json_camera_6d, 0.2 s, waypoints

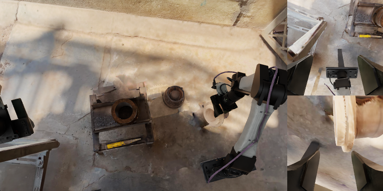R 403 91 1194, -24 40 89, 89 -27 37, 60. L -371 92 657, -11 -20 97, 97 -23 7, 86. Camera 1328, 0 -28 -96
{"right": {"position": [0.403, 0.091, 1.194], "rotation": [-0.380, -0.879, 0.288, 0.892, -0.265, 0.365], "gripper": 0.060}, "left": {"position": [-0.371, 0.092, 0.657], "rotation": [-0.209, -0.953, -0.218, 0.971, -0.229, 0.067], "gripper": 0.086}}

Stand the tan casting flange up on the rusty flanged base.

{"right": {"position": [0.397, 0.074, 1.171], "rotation": [-0.385, -0.870, 0.308, 0.918, -0.395, 0.034], "gripper": 0.060}, "left": {"position": [-0.371, 0.092, 0.657], "rotation": [-0.210, -0.953, -0.217, 0.971, -0.228, 0.065], "gripper": 0.087}}
